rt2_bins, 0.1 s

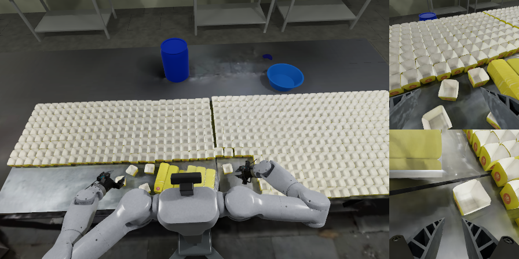R 272 -286 79, 26 54 -80, 95 -30 11, 22. L 255 412 185, 76 -28 -58, -37 -93 -3, 83. Camera -189 -34 1304, 55 0 -84, -4 -100 -2

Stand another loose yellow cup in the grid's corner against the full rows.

0 131 131 128 122 129 150 187 128 128 128 128 128 128 0
